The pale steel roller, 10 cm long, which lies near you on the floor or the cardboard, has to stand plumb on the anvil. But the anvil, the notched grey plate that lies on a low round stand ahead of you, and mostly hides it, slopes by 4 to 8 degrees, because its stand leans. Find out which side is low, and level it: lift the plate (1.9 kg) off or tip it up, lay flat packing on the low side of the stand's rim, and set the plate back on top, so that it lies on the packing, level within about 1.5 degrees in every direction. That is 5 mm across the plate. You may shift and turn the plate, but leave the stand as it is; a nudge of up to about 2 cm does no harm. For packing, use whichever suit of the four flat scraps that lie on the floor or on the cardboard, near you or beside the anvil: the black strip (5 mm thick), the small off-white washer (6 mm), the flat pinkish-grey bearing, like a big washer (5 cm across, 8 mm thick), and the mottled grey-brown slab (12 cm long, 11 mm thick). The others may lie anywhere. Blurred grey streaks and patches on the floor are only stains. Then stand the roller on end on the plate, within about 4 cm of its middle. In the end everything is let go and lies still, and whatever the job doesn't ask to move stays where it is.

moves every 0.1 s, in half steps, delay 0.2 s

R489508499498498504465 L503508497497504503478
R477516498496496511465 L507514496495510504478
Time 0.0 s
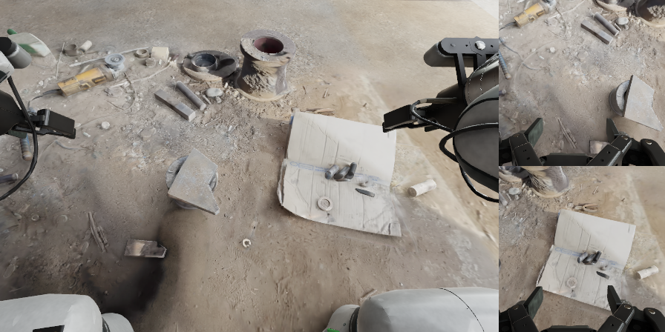C555 R585594342496587549600501506089e582549190 L407598333500589546600499501089e431547185

R456532498494494521467 L515528493491518508480
R443538498491492526477 L518536490491524511490
R452532499492492522486 L514530491492520509500
R454530502494492521500 L512528492494520508500
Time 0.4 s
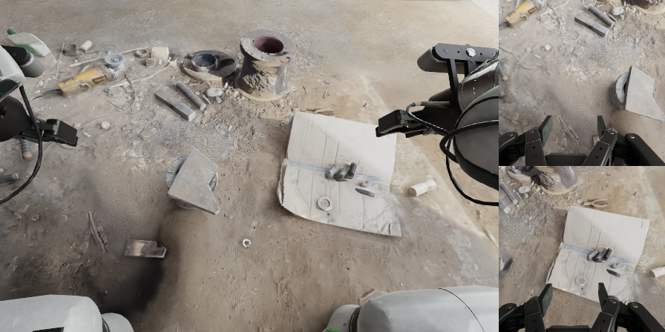C555 R578600341484588545599514509058e585548191 L410603331501591541599504489067e430547185

R449536499492492525500 L514532491491524511500
R446540498492492525500 L516536491489522509500
R446536501492492525500 L515534493489522509500
R445536500492492525500 L515534490491524511500
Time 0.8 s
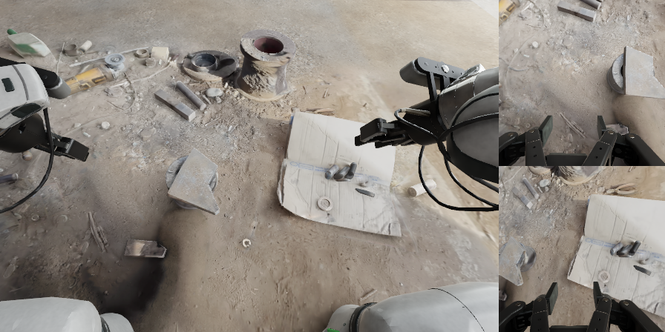C555 R567607341467586538594530513053e593546195 L413610329500594535596510473067e426545186

R446538498492492525500 L515534490489520509500
R449538501494492524500 L516532491491522511500
R445538500494490526500 L515534493489524512500
R448534500492492525500 L516534491489522509500
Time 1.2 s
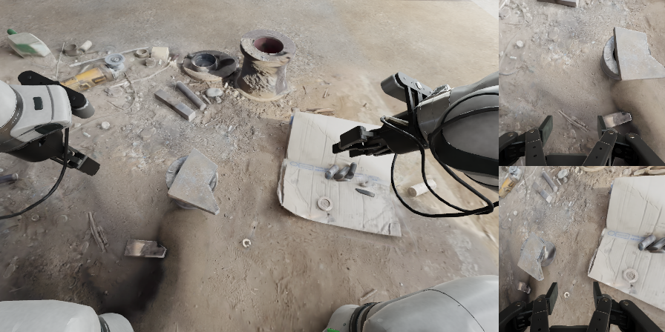C555 R557614340451581531587547515053e601543202 L416617327499596528589514456067e423543188

R446536501492492525500 L516534491492522509500
R445536500491492526500 L515534490491524511500
R448536500492492525500 L515534490491522511500
R447538503494492524500 L515532493491522511500
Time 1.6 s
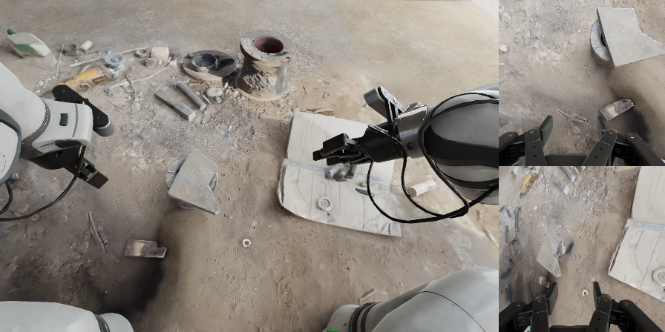C555 R545622339435572523576563517053e610540212 L419624325496598522579517441067e420540192

R445536500494492526500 L516534494491524511500
R449536499492494525500e531484584 L516534491492520509500
R449536501492494525500e528484595 L515534493491522511500
R447536503492492525500 L514534491489524512500
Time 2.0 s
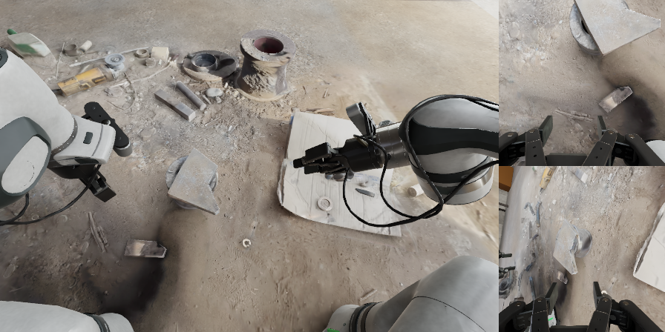C555 R534629338422560515562576517053e619538227 L422631323492598516567517428067e418536196

R449536504492492525500 L516534491489522509500
R447538505492492525500 L516534494492522509500
R446538501492492528500 L516536491491524511500
R453538500492494525500 L516534491491522511500
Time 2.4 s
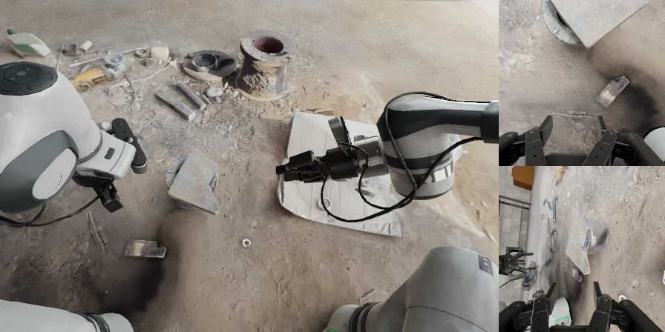C555 R523636338412547507547587515053e625537247 L425638321487599510552516416067e417532202

R452538499492492525500 L518534493491522511500
R448536494492492528500e526550611 L516536491489526512500
R458532494492494525500e523548593 L515532493491522511500e494480542
R458534494497506518500 L516534494492522509500e496478548
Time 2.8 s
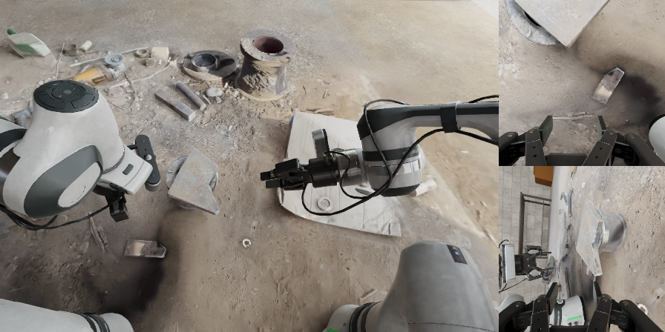C555 R513643336404529499529595511053e631544267 L428645318480598505535512407067e416528209

R456532488499518517500 L516534491491526511500
R460534481497520515500 L515532490491520508500
R461536475497522515500 L513534494491520511500
R462532483500528516500 L513534494489526512500
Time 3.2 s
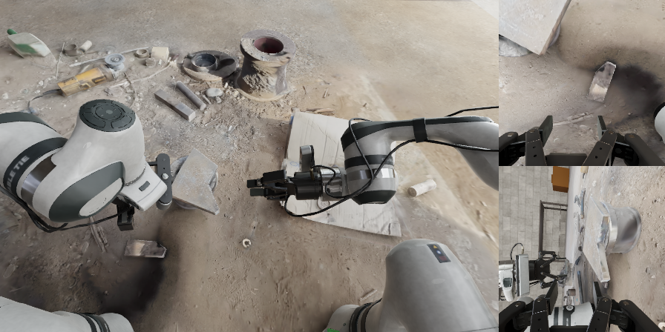C555 R503650332402516506517598506053e640562280 L432653316474597502518507402067e417524219

R467530476499522511500 L513530494491520511500
R468534475499522511500 L514540491494514505500
R474528488500526513500 L508552488495512507500
R468526477499524514500 L513558484497512505500
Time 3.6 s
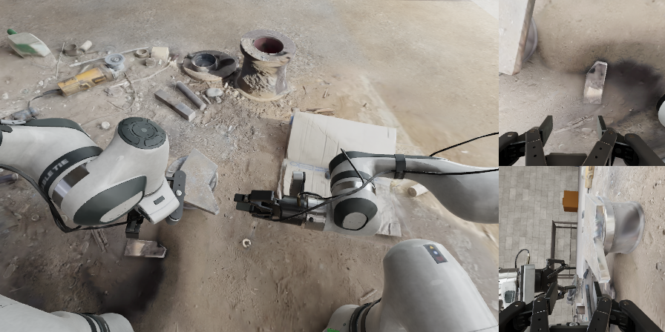C555 R497656329403508521509600504053e650592283 L434659315468595500503502400067e420521229

R472536482499516508500e491556523 L509550489
R487532503501508502500e482488541 L500534494
R487522503 L497534490
R482518497500500503500 L502532493
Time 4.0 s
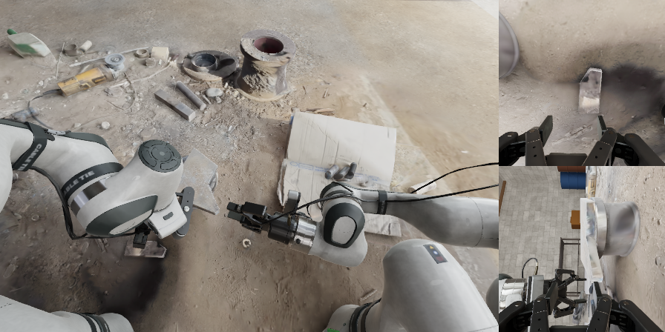C555 R493662326406501534502600503053e651608284 L435669311465594500498500400067e424519239

R491520502498506504500 L502524496
R498514501500506503500e491492518 L500518497
R499506498e486468527 L499510498
R496508501 L500510497
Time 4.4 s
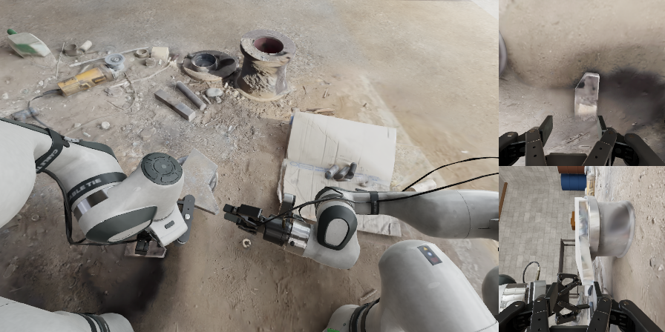C555 R490665325406499535500600502053e648606290 L436674310465594500498500400067e427519244

R493510504 L500512497
R495516507 L500516497
R498516504e489494517 L500518497
R498510501e487480522 L500510500
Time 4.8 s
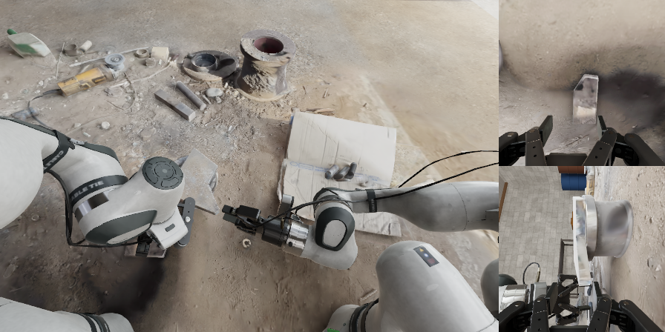C555 R489667326406500535501600502053e645602295 L436677309465594500498500400067e427519247

R497504500 L501504502
hold
hold
hold
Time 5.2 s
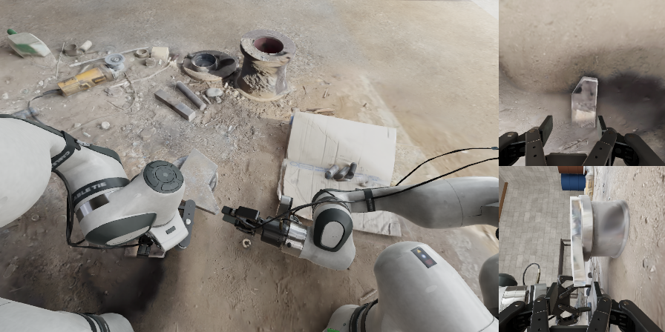C555 R488668326406500534501600503053e644601297 L436678309466594501498500400067e428519250

hold
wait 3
R495500504 L496508495
R489500509 L492516494
R477500519 L483532486499502498500
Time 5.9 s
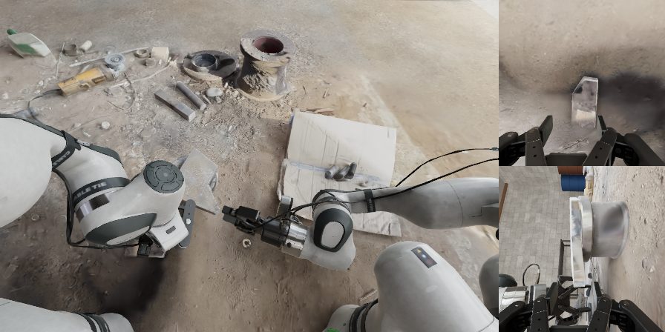C555 R489668326406500535501600503053e644602297 L435678309465594501498500400067e428519251

R465500527e466498547 L476542484499504498500
R458500531501500502500e458496556 L478542487
R458500531 L486534493
R466502528500500503500 L494522502
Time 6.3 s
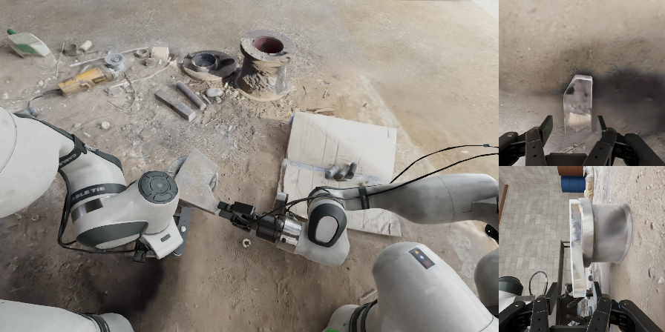C555 R483667331406499535500600503053e640604302 L431686305466594500497499400067e429520259

R474500528501500504500 L498516501
R480500522e472490529 L501512502
R480500517e467478533 L498508501
R483500511500498503500 L498506501
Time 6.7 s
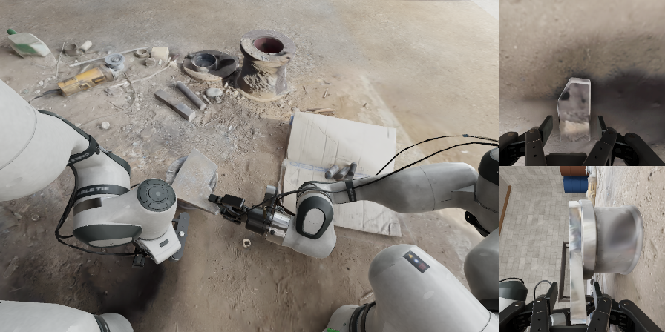C555 R478668336407496536498600504053e634604309 L431689305466594501496499400067e428522267

R489500509 L498504501
R500502506e492492506
Re495488504
R499496498500498500460 L500500500500500500460
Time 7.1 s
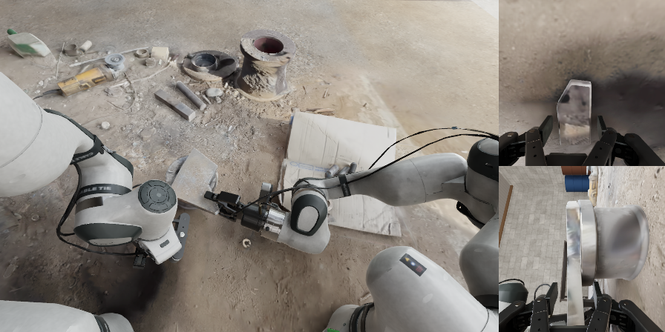C555 R476668338407496535497600503053e631602312 L431690306466594501496499400067e428522269

R497498500500498500460 L500500500500500500460
R498498501500500500460 L500500500500500500460
R498500501500500500460 L500500500500500500460
R497500500500500500468 L500500500500500500460
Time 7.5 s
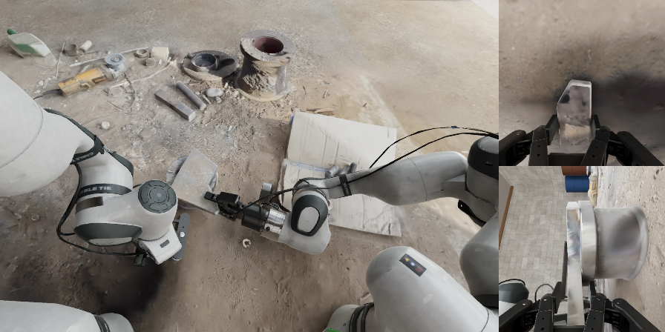C555 R476668338406496535497600503032e631601312 L431690306466594501496499400047e428522269

R499498498500500500477 L500500500500500500460
R500498500500500500478 L500500500500500500460
R499498498500500500478
R500500500
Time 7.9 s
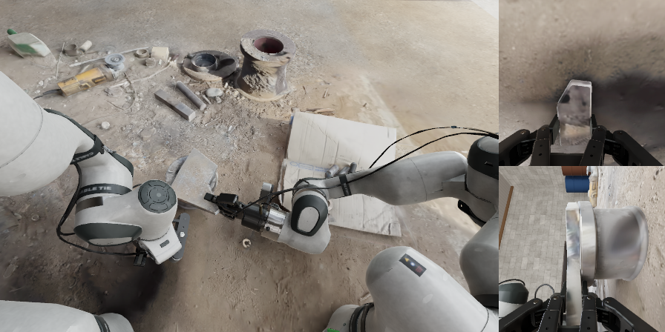C555 R476668338406495535496600503022e631601313 L431690306466594501496499400047e428522269

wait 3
R500498500 L501492502
R500496500 L501484504
R500492500 L502460512
R500486500e495478504 L501440517
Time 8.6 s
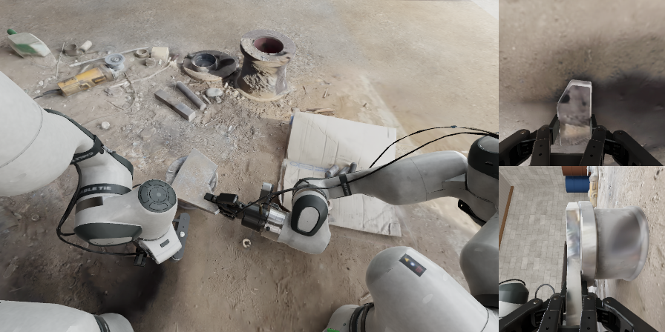C555 R476668338406496535497600503021e630600313 L431690306466594500497499400047e428521265

R500480500499500498490e496472501 L503428519501496502490
R498474501 L504428517501492502490
R498466501497500500490 L506432519503484503490
R500462503497500500490 L502432521503476503490
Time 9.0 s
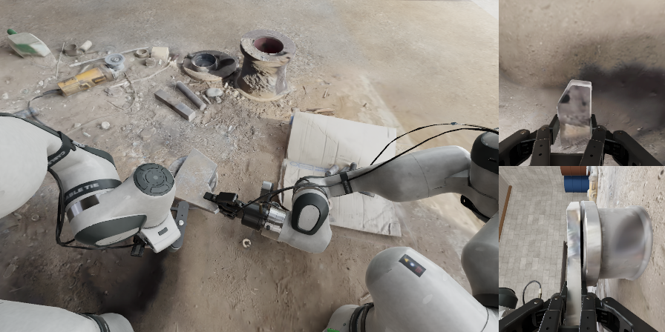C555 R475666338406498535499600502020e630596313 L432677310466594501500500400047e427519249

R501464502 L502456514500484503490
R501464502 L502462512500486500490
R500466503 L502466512501484502490
R498464501 L503456516503484503490
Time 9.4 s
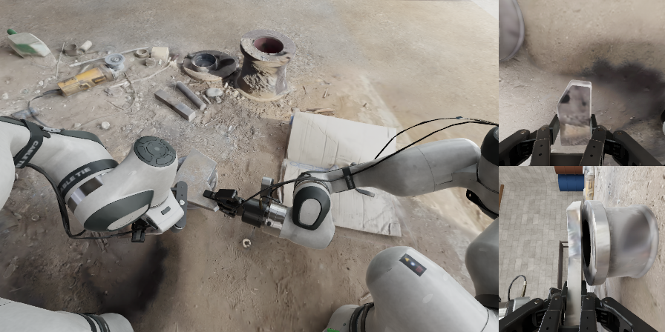C555 R476663338406501534501600500020e630592312 L432668313465594497513502401047e425519238

R500466503 L502466512501490502490
R500466503504502505490 L502478506500492500490
R500464503502502506490 L500480503500492500490
R500462503504502505490 L501474507501492502490
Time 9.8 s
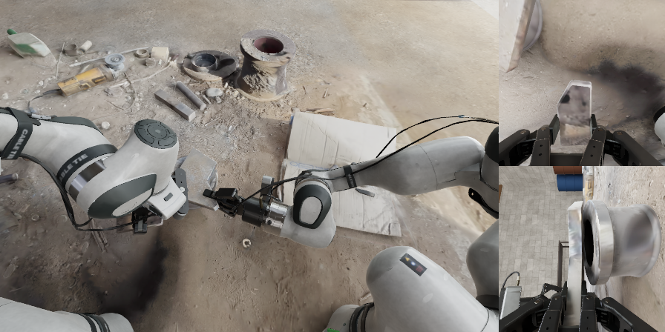C555 R476662337406502534502600499020e630591312 L433662315465593495522503402047e424519235

R500464503505502506490 L501476507501494502490
R498464504505502506490 L501480504501494502490
R495464504504502507490 L501486504
R495462504505500506490 L501484504501496502490
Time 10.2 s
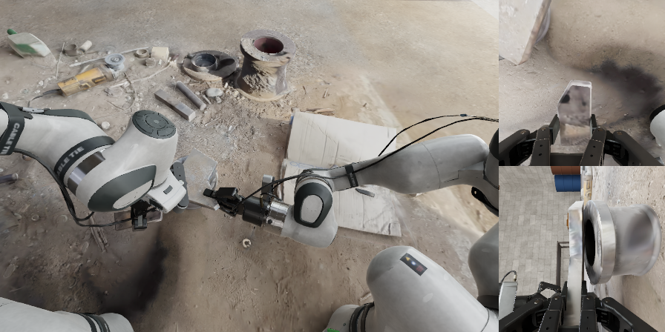C555 R476661337406504534503600498020e630589312 L433658316464593494527504404047e424520234

R497462505506500508490 L501482504501494502490
R497464505506502508490 L503484503e492500496
R497464505506502508490 L501490502e492500499
R498466504506502508490 L500496500
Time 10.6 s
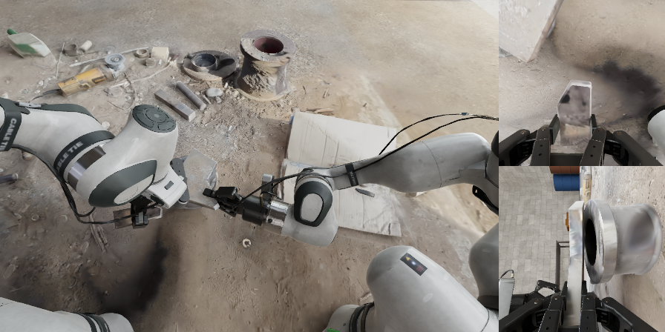C555 R476660337406504534503600497020e630589311 L433656317464593494530505405047e423520233

R498466504506502508490 L497496503
R497466505506502508490 L498496501
R497474503505500506490 L498496501
R497490500 L498496501
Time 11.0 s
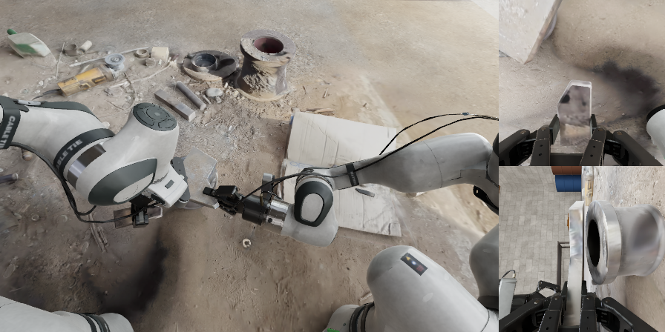C555 R476657338406502535501600499020e631588311 L433656317464593494530505405047e422520233

L498496501
R500496503
hold
hold
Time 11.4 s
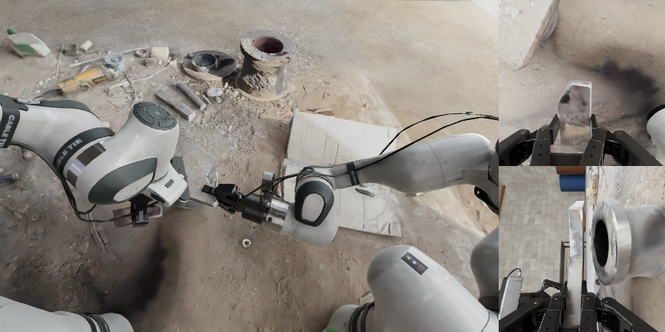C555 R475656338406500535500600500020e631589311 L433656317464593494530505405047e422520233

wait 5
R504500502 L505498503500498500490
R508500504 L508496506500494500490
R516502507 L520492514500488500490
R525502511 L528490521501484502490
R536502514499502498490 L535488526501480502490
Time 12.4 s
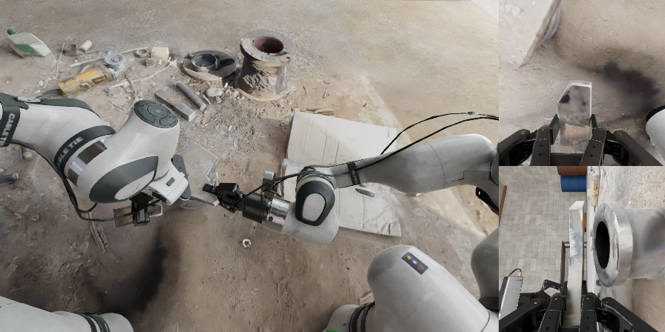C555 R477656339406500535500600500020e632588309 L434655318464593493534506406047e423520235

R542502519 L535488523501478502490
R551502523 L533488524501478502490
R558502525498502501490 L533490524501480502490
R563502528 L538492526501480502490
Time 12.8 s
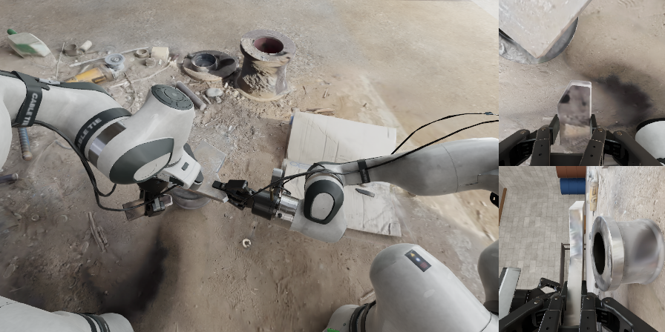C555 R485656342407500536500600500020e637586304 L441652323465593489547508412047e426519241

R567500530 L538494526501480502490
R544502518 L525496518500488503490
R542500519 L528500521500486503490
R546502521500502500490 L536500527501480502490
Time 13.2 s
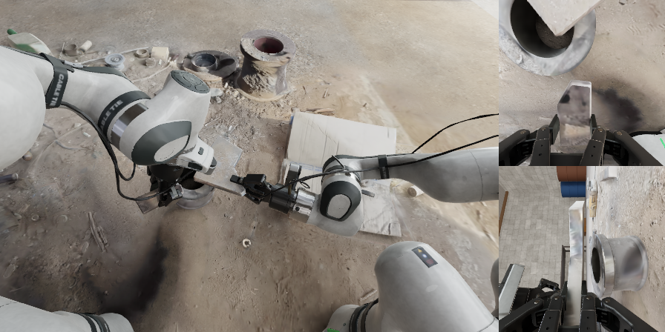C555 R497657348407500537500600500020e642583295 L448651328465593486557509418047e428519249

R542502522 L533500524500486500490
R556500532498506501490 L536502527501484502490
R554500527 L543504529503478503490
R542502519 L538504526501486502490
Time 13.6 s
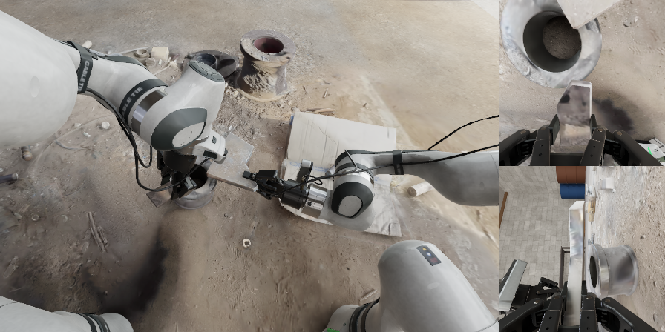C555 R505657352408500538500600500020e644579290 L453651333466593484566511426047e431520257

R548502525e508486475 L540510529498484501490
R548500525500504503490e509494477 L543508532501478502490
R539502522 L540506529501486502490
R542502528500506503490 L543510529500486503490
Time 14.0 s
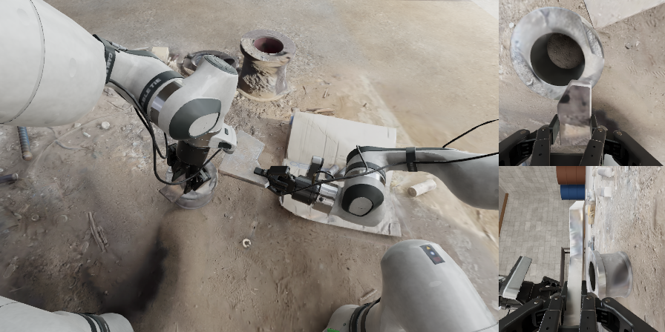C555 R513657355407501537501600500020e646576285 L462652339468593481576513436047e434522265

R537500522 L544508531503478503490
R527502516 L539504530501484502490
R530500520 L536516527500488503490
R528500518 L534522521501484502490
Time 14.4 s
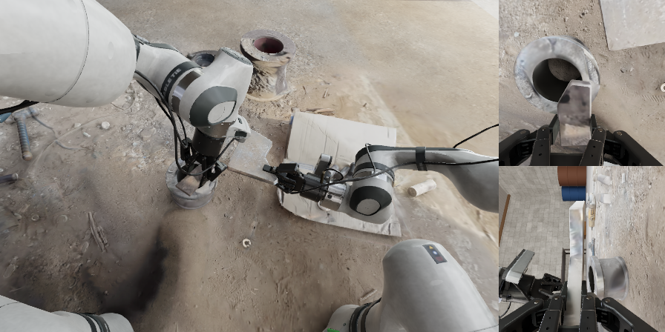C555 R520658358407500538500600500020e646575283 L471653346470593478582514445047e437525275

R527500516 L533540524501488502490
R524500516498506501490 L525556518
R515498511 L507554505
R508498509 L502540506
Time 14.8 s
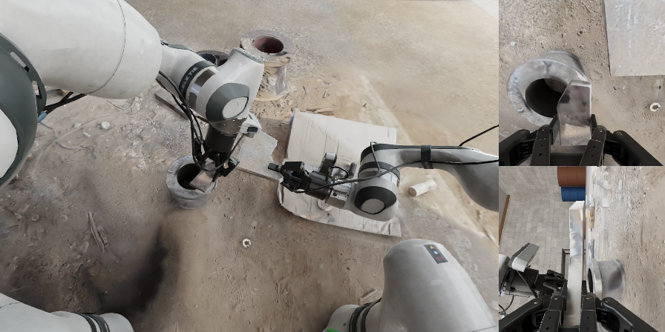C555 R523658360408500538500600500020e646573282 L477660349470592476586515451047e440529283

R508498509 L498522504
R508498512 L500518500
R509498511 L500516500
R509498511 L500512500
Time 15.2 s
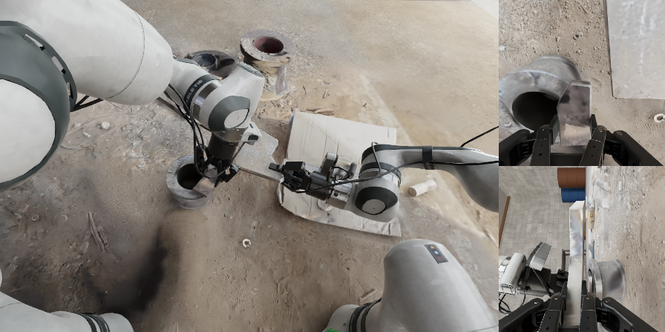C555 R523658359408500538500600500020e647573281 L477666350470593476586515451047e441532287

R508500509 L498508501
R504500505 L500508500
L500506500500500500515
L500504500500500500515
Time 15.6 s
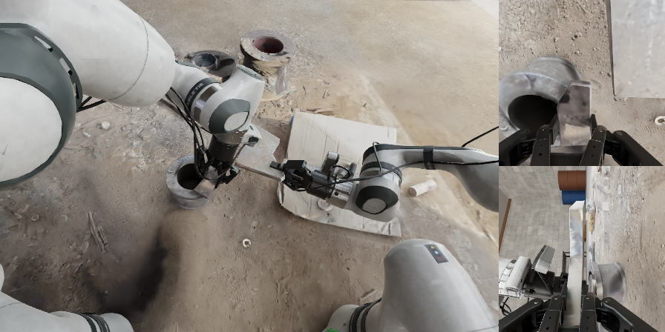C555 R524658361408500540500600500020e647573281 L477667350470593476586515451047e441532288

L499504498500500500515
L499504498500500500510
L499506498
L500506500
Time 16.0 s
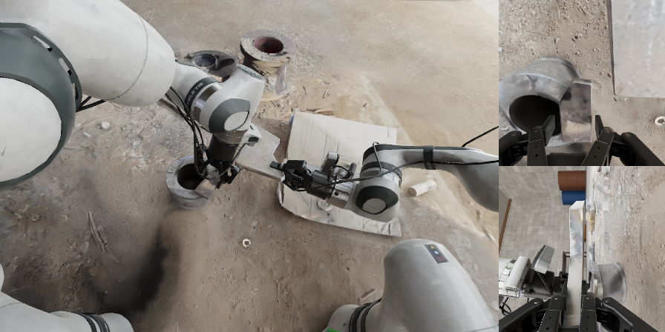C555 R524658361408500540500600499020e646573281 L477667350470593477586515451062e442532287

hold
hold
hold
hold
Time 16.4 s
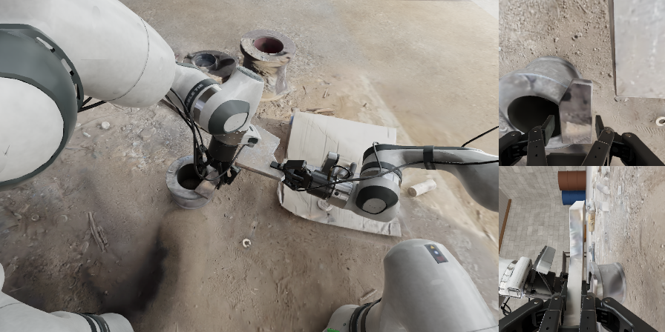C555 R524658361408500540500600499020e646573281 L477668350470593477586515451062e442532287

hold
L502484499
L502468499
L492442496
L484430493
L481438493
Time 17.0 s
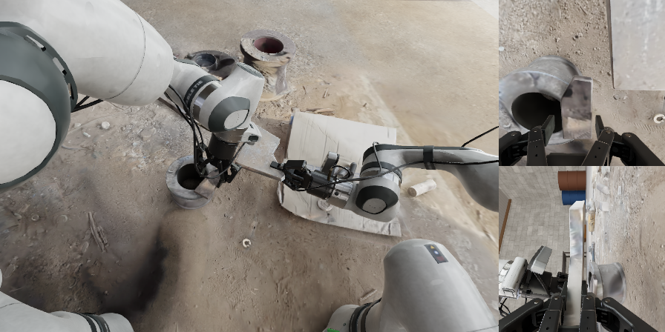C555 R524658361408500540500600499020e646573281 L477662350470593477586515451062e440530284

L464456488507508489500
L449468483513516481500
L445476478514512480500
L447474477513510484500
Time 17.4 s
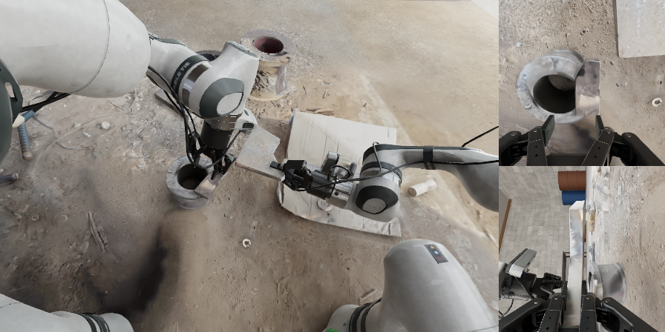C555 R524658361408500540500600499020e646573281 L470652349475595483583512446062e436525273

L449480483513514484500
L439480481513514481500
L434476477514514480500
L439476478513514481500
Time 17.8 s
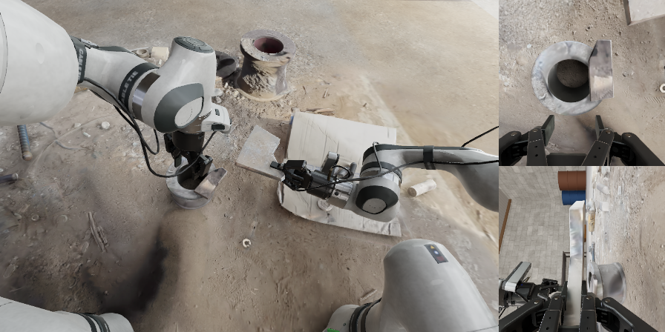C555 R524658361408500540500600499020e646573281 L459647345487599494580507440062e429520254

L442480481514512483500
L439478478513514481500
L441478479513514481500
L446478480511512483500
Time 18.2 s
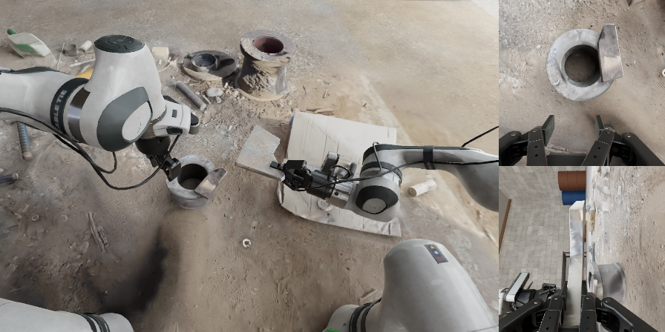C555 R524658361408500540500600499020e646573281 L447642341500600504574503432062e422520236

L466486487508508491500
L474490491505506493500
L474490494505506493500
L469488492506506492500
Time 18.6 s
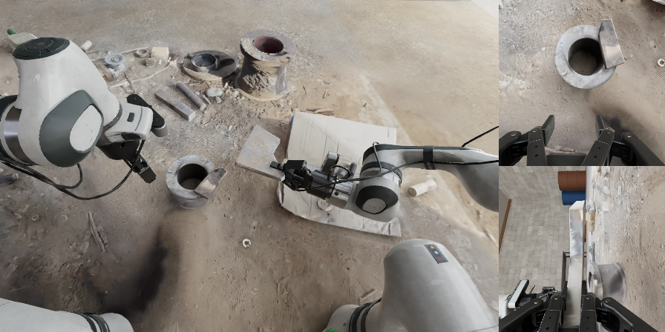C555 R524658361408500540500600499020e646573281 L439638338509599510569501428062e417522223

L477492488506506492500
L485494492503504495500
L483496496502504496500
L490496498
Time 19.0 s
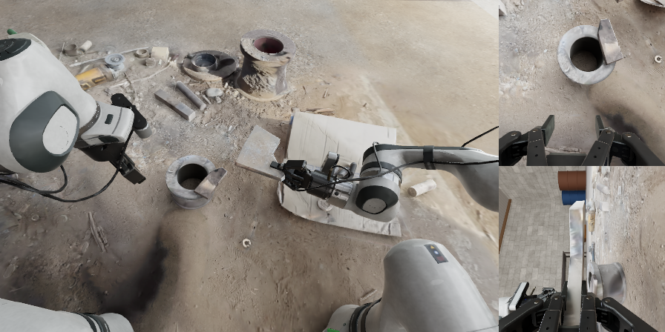C555 R524658361408500540500600499020e646573281 L434637337515598513566500425062e415524219

L489496496502502499500
L488496495503502497500
L484494493505502496500
L486496493
